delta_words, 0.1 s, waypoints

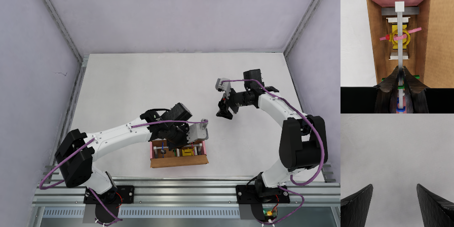R 184 846 511, -73 62 27, 34 0 94, 65. L 11 841 334, 49 87 4, 6 1 -100, 6. Camera 946, -3 87 50, 100 4 0

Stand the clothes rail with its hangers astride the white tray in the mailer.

R right 0 tipaway 0 open 1 L down 12 ccw 1 close 6
